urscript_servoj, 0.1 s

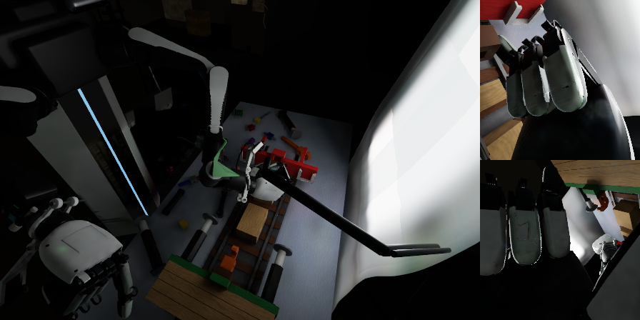R joints -30 -2 23 76 27 -153, 357 -358 230, 20 1 -98, -97 -12 -20, 95, tips 35 127 69, 35 6 77, 23 74 8, 39 72 -5, 53 72 -17. L joints 19 -111 92 75 85 41, 486 151 123, -18 69 -70, 98 7 -18, 40, tips 30 -105 73, 31 -39 76, 20 -74 9, 32 -73 -5, 47 -73 -20. Camera 619 -317 679, -32 60 -73, 88 47 0
servoj([-0.5280, -0.0364, 0.3991, 1.3334, 0.4759, -2.6637]) # right
rq_move(0) # right
set_thumb([0.035, 0.127, 0.069]) # right
set_index([0.035, 0.006, 0.077]) # right
set_middle([0.023, 0.074, 0.008]) # right
set_ring([0.039, 0.072, -0.005]) # right
set_little([0.053, 0.072, -0.017]) # right
servoj([0.3342, -1.9336, 1.6085, 1.3163, 1.4826, 0.7103]) # left
rq_move(147) # left
set_thumb([0.030, -0.105, 0.073]) # left
set_index([0.031, -0.039, 0.076]) # left
set_middle([0.020, -0.074, 0.009]) # left
set_ring([0.032, -0.073, -0.005]) # left
set_little([0.047, -0.073, -0.020]) # left

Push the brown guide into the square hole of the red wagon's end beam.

servoj([0.3516, -1.9122, 1.5886, 1.3273, 1.4797, 0.7009]) # left
rq_move(255) # left
